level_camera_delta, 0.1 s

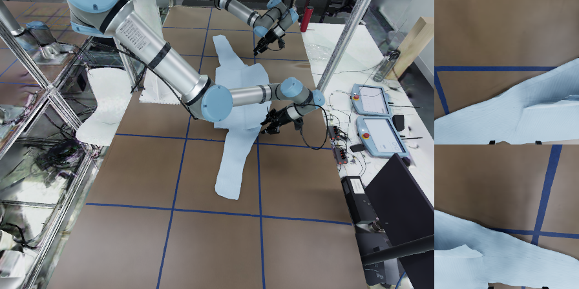R 237 887 735, -63 77 11, -6 10 -99, 44. L 262 869 1391, -64 77 -5, -2 -8 -100, 44. Camera 993, 0 82 58, 100 0 0

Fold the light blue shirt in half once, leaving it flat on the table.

R497436417493503465499 L510435582502501464501
